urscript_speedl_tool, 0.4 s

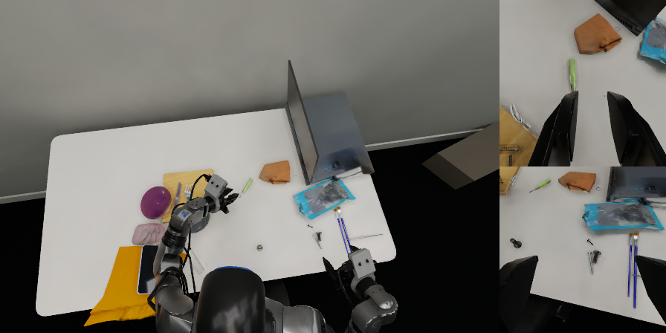R 255 825 77, -33 60 73, 93 6 37, 82. L -41 916 279, 65 57 50, 73 -29 -62, 25. Camera 1020, 1 93 38, 100 -1 0

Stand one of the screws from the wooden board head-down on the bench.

speedl(in_tool([0.000, 0.000, 0.000, 0.00, 0.00, 0.00]), a=5) # right
rq_move(0) # right
speedl(in_tool([0.052, -0.086, -0.002, 0.98, -0.04, -0.90]), a=5) # left
rq_move(176) # left
